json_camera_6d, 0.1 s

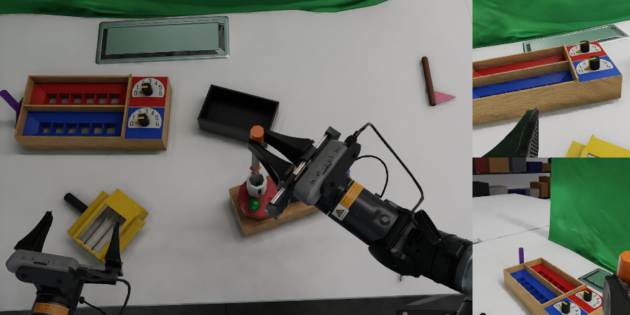R 34 -21 625, -78 -57 25, 62 -73 29, 17. L -239 106 717, 11 -80 59, 98 17 6, 100. Camera 858, -4 -39 -92
{"right": {"position": [0.034, -0.021, 0.625], "rotation": [-0.016, -0.377, -0.926, 0.622, -0.729, 0.286], "gripper": 0.017}, "left": {"position": [-0.239, 0.106, 0.717], "rotation": [0.150, -0.571, -0.807, 0.983, 0.174, 0.060], "gripper": 0.100}}

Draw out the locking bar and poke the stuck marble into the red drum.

{"right": {"position": [0.033, -0.018, 0.631], "rotation": [-0.034, -0.393, -0.919, 0.620, -0.729, 0.289], "gripper": 0.003}, "left": {"position": [-0.239, 0.106, 0.717], "rotation": [0.150, -0.571, -0.807, 0.983, 0.174, 0.060], "gripper": 0.100}}
